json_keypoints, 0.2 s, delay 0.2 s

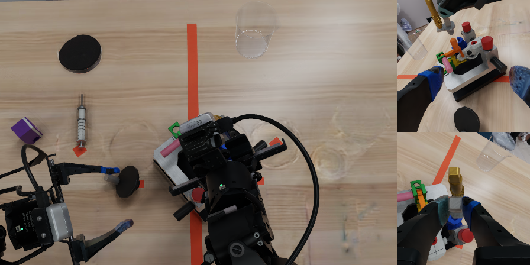R 333 -42 180, 82 5 -57, 28 -90 32, 12. L 244 100 160, 26 -95 -16, -93 -21 -30, 69. Camera 129 -4 816, 30 -1 -95, -4 -100 0
{"right": {"points": [234.4, -47.7, 248.5, 328.4, -27.2, 175.0, 337.3, -56.0, 185.3]}, "left": {"points": [212.6, 214.7, 179.2, 203.1, 91.2, 147.1, 285.8, 109.8, 173.7]}}

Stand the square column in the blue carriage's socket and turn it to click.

{"right": {"points": [245.6, -50.2, 254.2, 336.8, -44.1, 175.9, 338.6, -63.8, 178.9]}, "left": {"points": [211.9, 215.0, 179.0, 201.6, 91.6, 145.7, 285.7, 110.3, 172.9]}}
